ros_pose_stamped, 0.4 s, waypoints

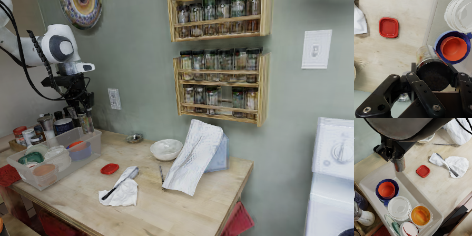R 481 220 225, 1 -1 -100, -18 98 -1, 50. Camera -62 -609 514, 78 52 -35, 53 -85 -9
pose: {position: {x: 0.4814, y: 0.2199, z: 0.2252}, orientation: {x: -0.093, y: 0.996, z: -0.005, w: 0.007}}
gripper: {position: 0.0498}

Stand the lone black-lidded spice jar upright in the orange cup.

pose: {position: {x: 0.4781, y: 0.2963, z: 0.2262}, orientation: {x: -0.082, y: 0.997, z: -0.001, w: -0.003}}
gripper: {position: 0.0099}
